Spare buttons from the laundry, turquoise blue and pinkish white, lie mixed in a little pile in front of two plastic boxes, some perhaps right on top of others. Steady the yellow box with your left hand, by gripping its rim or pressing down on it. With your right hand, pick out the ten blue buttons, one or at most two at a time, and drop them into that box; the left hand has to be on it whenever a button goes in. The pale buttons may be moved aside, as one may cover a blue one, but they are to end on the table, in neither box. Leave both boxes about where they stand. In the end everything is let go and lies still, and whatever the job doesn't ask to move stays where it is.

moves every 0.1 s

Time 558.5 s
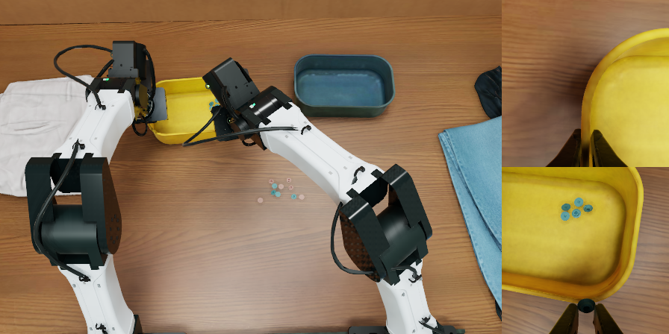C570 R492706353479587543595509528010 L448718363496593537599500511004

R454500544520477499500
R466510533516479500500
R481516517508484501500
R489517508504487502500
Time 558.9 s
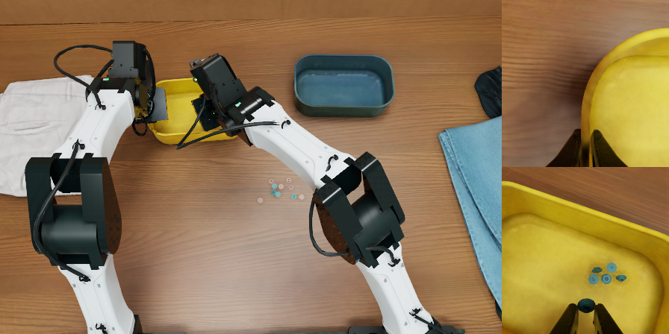C570 R481710363468579552588505547010 L448718363496593537599500511004

R497513503501492503500
R501514500499495502500
R501511498498496501500
R498507498498497501500
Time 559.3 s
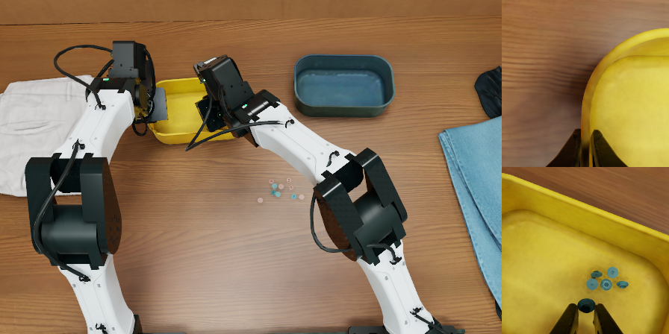C570 R482713364464578551586506551010 L448718363496593537599500511004

R497505498
R498504498
R498504499
R499504499
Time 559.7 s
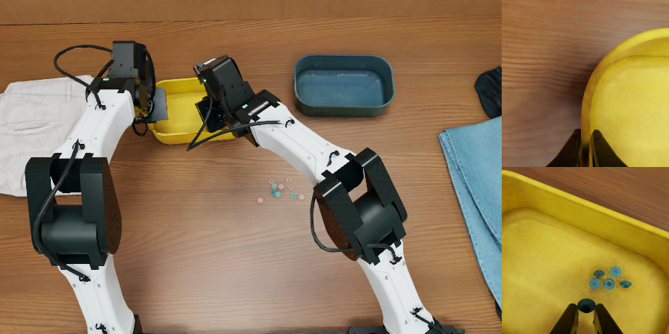C570 R482714364463578550585507552010 L448718363496593537599500511004

R499503499
R499504500
R499503500
R499503500
R499503500
R498503500
R498503500
R498502500
R499501500
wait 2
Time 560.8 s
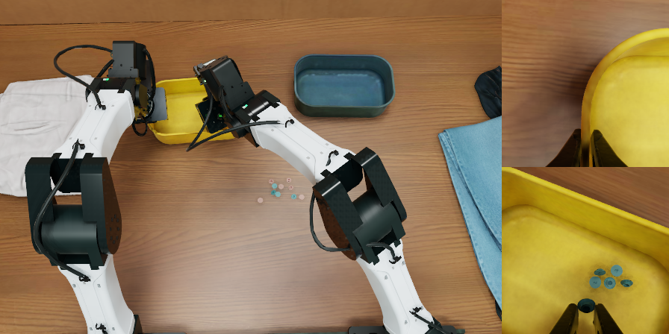C570 R482714364463579549585507552010 L448718363496593537599500511004

R499500500500500500514
R499500500500500500511
R498479501504500502505
R497458503507500505500
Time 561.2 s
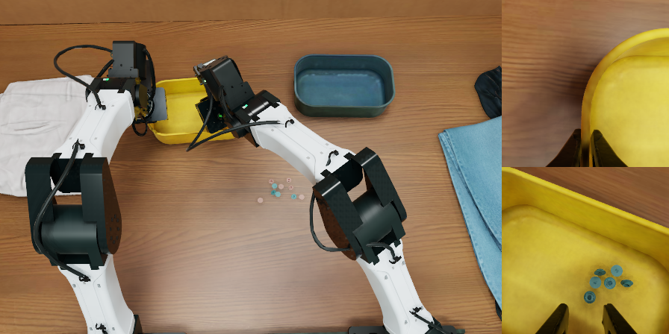C570 R482714364463579549585507552021 L448718363496593537599500511004

R510449487504496500500
R524440472500493494500
R538444455497487487500
R545454449496483484500
